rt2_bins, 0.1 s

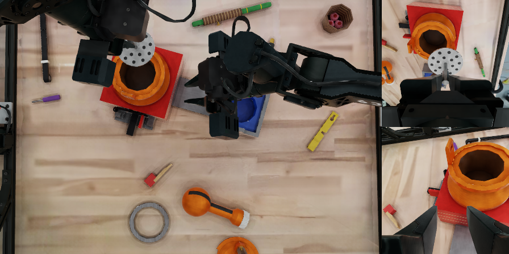R 87 8 174, -8 80 -59, 99 -1 -15, 28. L 168 113 253, -7 -36 -93, 98 -20 0, 11. Camera -4 4 865, 4 1 -100, -1 -100 -1

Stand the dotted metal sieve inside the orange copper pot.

0 134 133 126 130 128 127 167 121 129 119 130 128 114 255
